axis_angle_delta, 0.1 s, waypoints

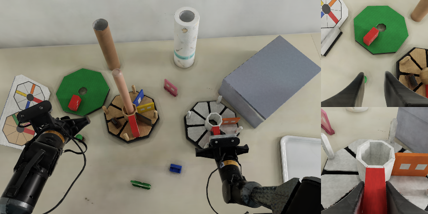R 296 -165 63, 85 2 -53, 2 -100 0, 23. L 307 291 217, 60 15 -79, 35 -93 9, 23. Camera 70 22 865, 39 0 -92, -5 -100 -2

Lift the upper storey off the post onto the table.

right position: 0.0 -0.1 0.0; rotation: 0.39 0.65 -0.65 0.6; gripper: 3.3
left position: -0.9 -3.3 -3.0; rotation: 0.12 0.52 -0.85 7.4; gripper: 2.2
